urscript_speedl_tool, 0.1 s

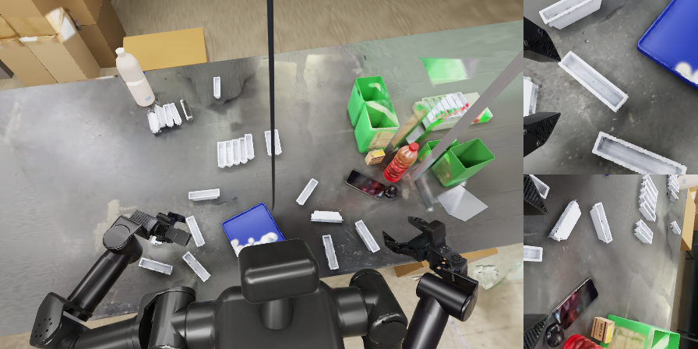R 438 1032 337, -36 58 73, 89 -3 46, 103. L -350 1146 359, 12 97 23, -41 26 -88, 60. Camera 1268, -2 89 46, 100 2 0

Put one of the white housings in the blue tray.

speedl(in_tool([0.000, 0.000, 0.000, 0.00, 0.00, 0.00]), a=5) # right
rq_move(0) # right
speedl(in_tool([0.004, -0.018, 0.068, -0.40, 0.11, 0.98]), a=5) # left
rq_move(141) # left
